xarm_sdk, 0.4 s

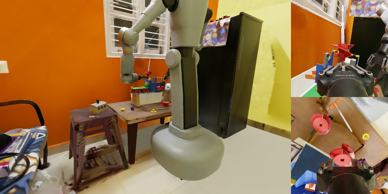R 241 17 221, 29 39 -87, -68 73 10, 52. L 342 120 303, 32 -94 -8, -93 -33 14, 10. Camera -814 885 450, 81 -53 -25, -54 -84 1
right.set_servo_cartesian([241.4, 16.9, 221.5, 173.4, 28.3, -140.3])
right.set_gripper_position(437)
left.set_servo_cartesian([342.4, 119.7, 302.6, 121.3, -80.7, -12.2])
left.set_gripper_position(81)

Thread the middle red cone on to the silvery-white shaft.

right.set_servo_cartesian([265.8, -17.1, 320.0, 163.8, 25.8, -149.8])
right.set_gripper_position(98)
left.set_servo_cartesian([342.3, 119.9, 302.5, 121.5, -80.7, -12.4])
left.set_gripper_position(0)
